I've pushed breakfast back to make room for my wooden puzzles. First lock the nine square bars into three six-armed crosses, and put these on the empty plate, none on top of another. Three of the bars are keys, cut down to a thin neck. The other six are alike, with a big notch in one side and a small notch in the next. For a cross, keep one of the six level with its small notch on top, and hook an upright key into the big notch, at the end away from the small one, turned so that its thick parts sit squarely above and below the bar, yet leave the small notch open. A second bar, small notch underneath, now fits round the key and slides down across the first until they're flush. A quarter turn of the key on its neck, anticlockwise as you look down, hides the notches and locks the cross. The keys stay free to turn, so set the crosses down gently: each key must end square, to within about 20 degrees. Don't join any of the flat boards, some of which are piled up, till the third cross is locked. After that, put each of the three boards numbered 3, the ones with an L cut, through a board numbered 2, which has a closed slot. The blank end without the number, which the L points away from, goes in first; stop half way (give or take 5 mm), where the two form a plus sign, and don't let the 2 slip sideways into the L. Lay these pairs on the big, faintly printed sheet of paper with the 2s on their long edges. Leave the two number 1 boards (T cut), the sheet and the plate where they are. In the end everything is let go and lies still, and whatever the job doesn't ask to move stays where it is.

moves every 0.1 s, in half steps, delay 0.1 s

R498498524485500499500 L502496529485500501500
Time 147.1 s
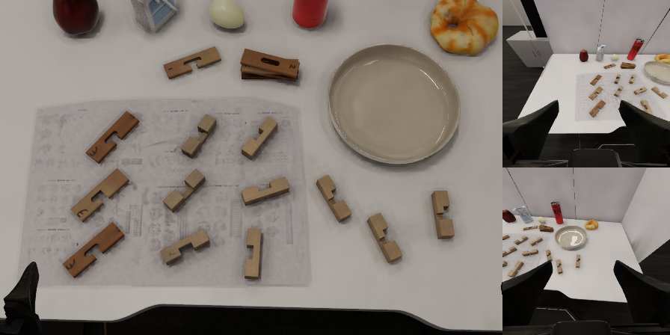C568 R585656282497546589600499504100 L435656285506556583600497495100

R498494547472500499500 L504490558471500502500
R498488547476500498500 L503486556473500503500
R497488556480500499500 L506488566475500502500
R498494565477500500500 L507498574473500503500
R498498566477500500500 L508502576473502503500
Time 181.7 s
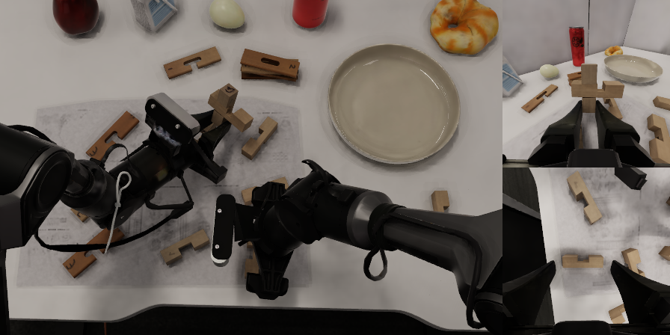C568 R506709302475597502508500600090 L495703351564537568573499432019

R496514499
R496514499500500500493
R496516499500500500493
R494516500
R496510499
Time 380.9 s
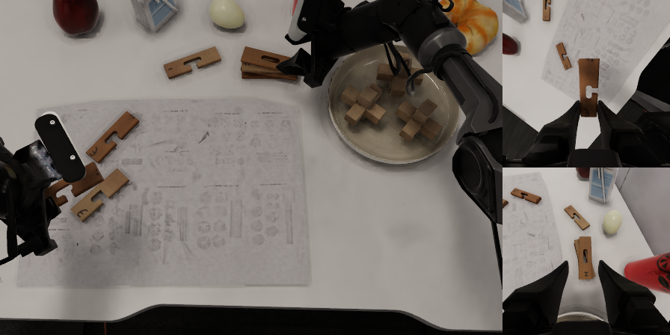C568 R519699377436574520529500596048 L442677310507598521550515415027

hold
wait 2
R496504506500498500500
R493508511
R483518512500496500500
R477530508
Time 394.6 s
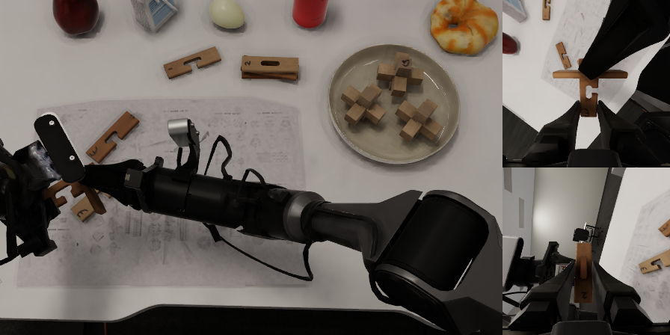C568 R453674318402502522507598519027 L442678309507598521550515415027

R483500489
R483500489
R487500492
R488500491
R488500491
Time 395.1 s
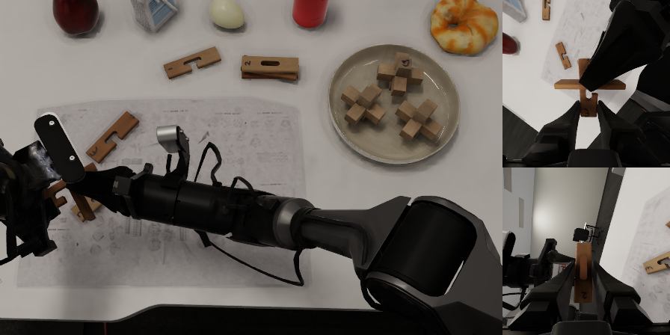C568 R450675316402502522507598519027 L442678309507598521550515415027

R494500494
R496498495
R496498495
R496500495
R497498497
R499498496
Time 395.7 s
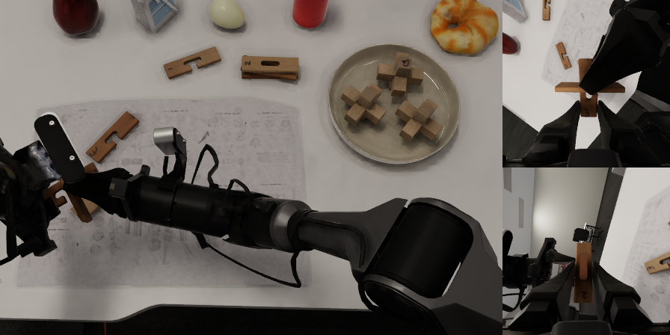C568 R449675316403502522507598519027 L442678309507598521550515415027

R499500496
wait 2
R496500495
R495500493
R495500493
R496500495
R496500495
R498500494
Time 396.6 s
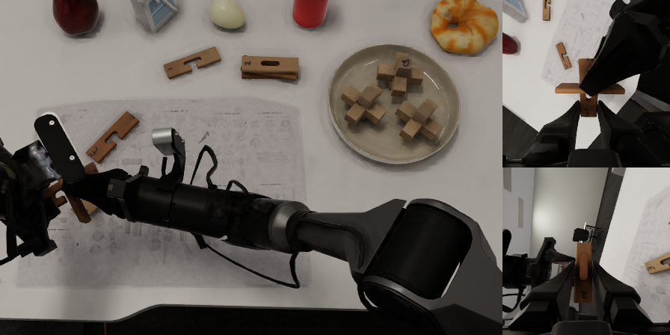C568 R449675315403502522507598519027 L442677310507598521550515415027

R499500496
R499500496
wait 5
R497500497
R497500497502500499517
R499500496502500499517
R500498500502500499511
R507500513
R509500520
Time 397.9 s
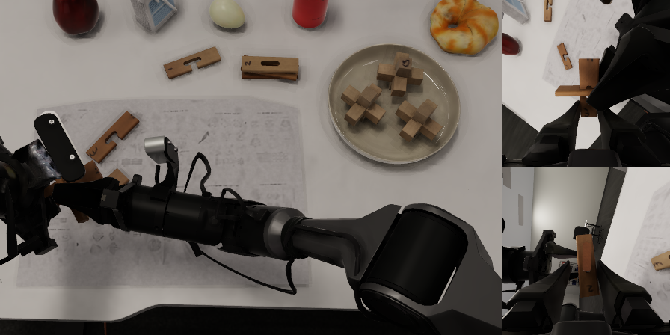C568 R447675312402502520506598520043 L442677310507597522550516415027

R509500518
R512500515
R512500510
R540500499
R566502489
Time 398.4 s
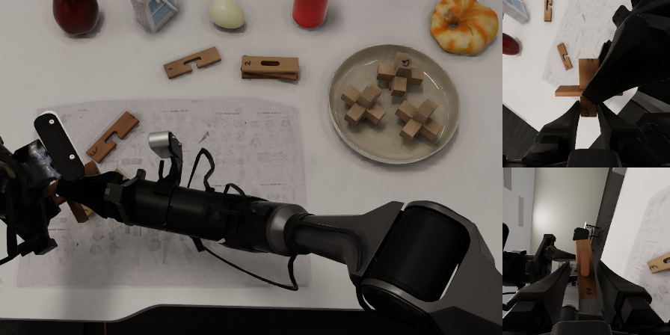C568 R449675314402502522507598520043 L442677310507597522550515415027

R576502486
R569516503501508485510
R562530520504514471510
R556542537507516459514
R554552549507518453510
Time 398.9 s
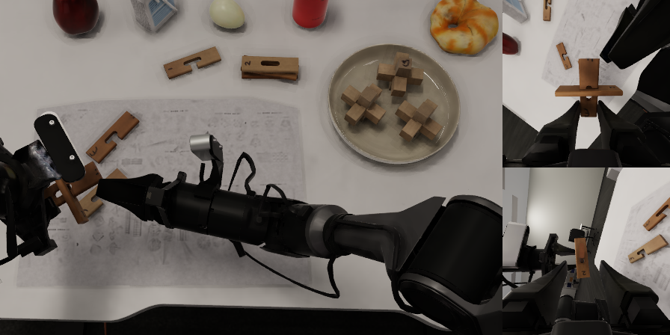C568 R463677315404512527518596522057 L442677310507598521550515415027

R552556558506520451514
R551558560508520450510
R550556563508518450514
R550550569508518450510
R552540573506520451514
